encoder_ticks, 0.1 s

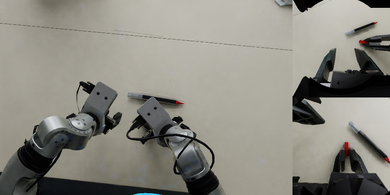R joints -37 -6 28 -3 0 69 24, 309 41 11, 43 55 -71, 78 -62 0, 10. L joints -37 48 -13 -19 -88 73 36, 310 130 60, 57 -25 -78, -40 -92 1, 49. Camera 69 6 939, 31 5 -95, 15 -99 0
1632,1985,2366,2013,2047,2834,2326,10,1627,2598,1902,1837,1051,2874,2463,49

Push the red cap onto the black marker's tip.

1635,1983,2365,2012,2049,2835,2329,0,1627,2598,1902,1837,1051,2874,2463,50
